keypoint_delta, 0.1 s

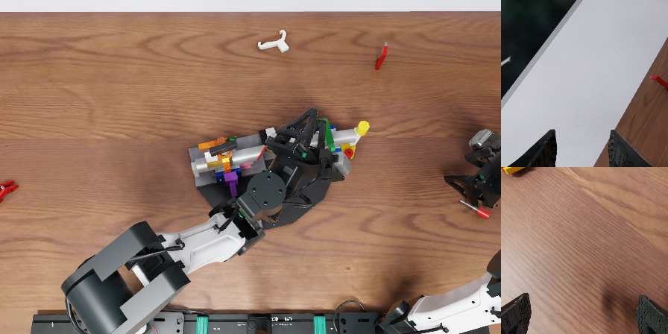R 436 817 273, -47 74 48, 75 4 66, 69. L 117 669 315, 51 -8 86, 53 81 -24, 35. Camera 908, 0 95 32, 100 0 0

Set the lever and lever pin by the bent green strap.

R519502492536529488511518476 L480476531504494499484501508
